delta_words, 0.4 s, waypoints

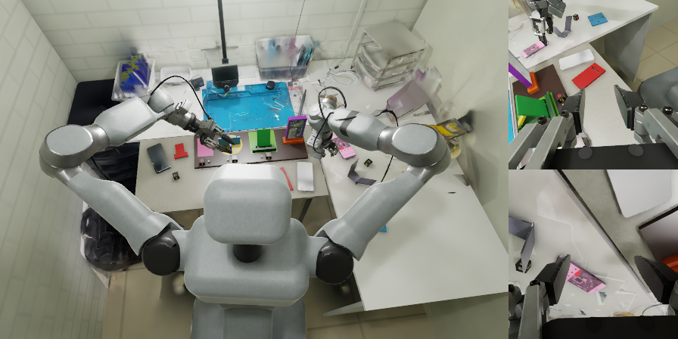R 309 1040 685, 24 95 19, -87 12 48, 76. L -77 914 621, 78 59 -20, -31 9 -95, 33. Camera 1140, 1 87 50, 100 -1 0

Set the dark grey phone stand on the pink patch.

R right 129 down 5 near 32 tipnear 6 cw 18 tipright 2 open 1 L right 0 tipaway 0 open 1
